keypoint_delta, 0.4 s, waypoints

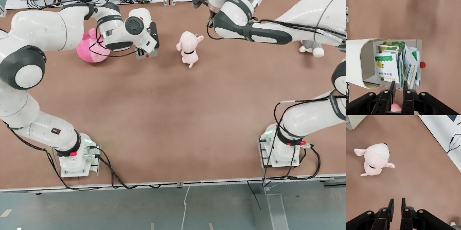R 187 789 751, 12 92 38, 63 -36 68, 17. L -191 958 753, -10 89 44, 17 45 -88, 18. Camera 1161, -2 94 35, 100 2 0

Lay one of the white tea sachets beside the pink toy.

R500500500499502496504499502 L502506505503499504504503496
